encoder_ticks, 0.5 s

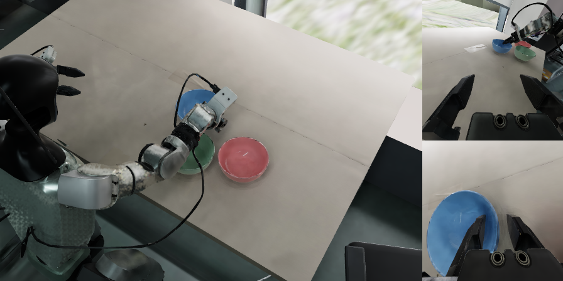R joints -67 -17 -7 49 40 54 -17, 455 -136 42, 66 10 -75, -16 -95 -26, 36. L joints -13 53 18 11 -36 24 -72, 297 219 118, 55 -79 -27, -77 -61 20, 82. Camera -242 -575 1022, 50 33 -80, 55 -83 0
1289,1855,1969,2610,2500,2660,1853,36,1900,2648,2250,2175,1633,2325,1227,82

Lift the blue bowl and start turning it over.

1292,1863,1980,2644,2486,2624,1875,36,1900,2648,2250,2175,1633,2325,1227,82
